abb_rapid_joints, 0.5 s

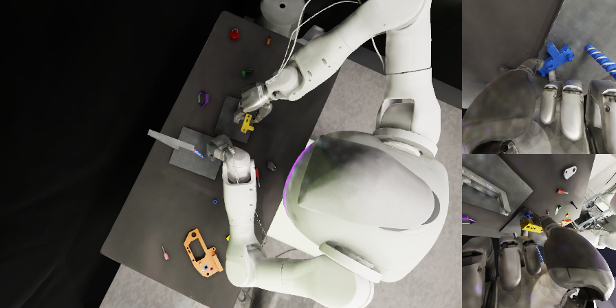R joints 130 -48 -65 119 -68 -17 -8, 387 -118 161, -4 34 -94, -99 -12 -1, 20, tips -50 -73 198, -48 -99 197, -29 -70 100, -9 -76 95, 8 -85 85. L joints 48 -29 17 94 -130 36 -29, 438 13 36, 9 12 -99, 96 -26 5, 19, tips -44 83 192, -43 110 193, -23 78 97, -4 79 90, 17 85 83. Camera 347 107 1089, 4 -9 -100, -90 -44 0
T_ROB_R: MoveAbsJ [130.0,-47.9,-65.4,118.7,-68.0,-17.0,-8.2], vmax, fine, tool0;
T_ROB_R: g_MoveTo 20.4;
T_ROB_R: Set_thumb [-50.0,-72.6,197.7];
T_ROB_R: Set_index [-47.8,-99.4,197.1];
T_ROB_R: Set_middle [-29.2,-70.3,100.1];
T_ROB_R: Set_ring [-9.1,-75.6,95.2];
T_ROB_R: Set_little [8.4,-85.0,84.8];
T_ROB_L: MoveAbsJ [48.1,-28.6,17.5,94.1,-130.2,36.5,-28.8], vmax, fine, tool0;
T_ROB_L: g_MoveTo 18.8;
T_ROB_L: Set_thumb [-43.8,83.1,192.0];
T_ROB_L: Set_index [-42.7,110.4,192.6];
T_ROB_L: Set_middle [-23.5,77.7,97.1];
T_ROB_L: Set_ring [-3.7,78.7,90.5];
T_ROB_L: Set_little [16.5,85.3,83.2];

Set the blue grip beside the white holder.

T_ROB_R: g_MoveTo 0.0;
T_ROB_R: Set_thumb [-50.1,-72.5,197.7];
T_ROB_R: Set_index [-47.8,-99.5,197.2];
T_ROB_L: MoveAbsJ [47.9,-28.5,17.0,93.4,-130.6,35.6,-28.3], vmax, fine, tool0;
T_ROB_L: g_MoveTo 0.0;
T_ROB_L: Set_thumb [-43.8,83.0,192.1];
T_ROB_L: Set_index [-42.7,110.4,192.5];
